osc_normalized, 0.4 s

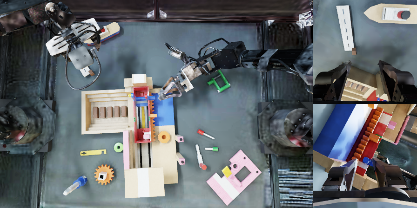R 109 -23 87, -48 83 -27, -44 4 90, 31. L 236 227 119, -13 -7 -99, 51 -86 -1, 56. Camera 0 1 699, 12 0 -99, 1 -100 0

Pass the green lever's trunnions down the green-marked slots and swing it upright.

[-0.080, -0.065, 0.021, -0.203, 0.019, 0.160, -0.06, 0.021, 0.218, -0.193, 0.047, -0.088, 0.042, -0.83]
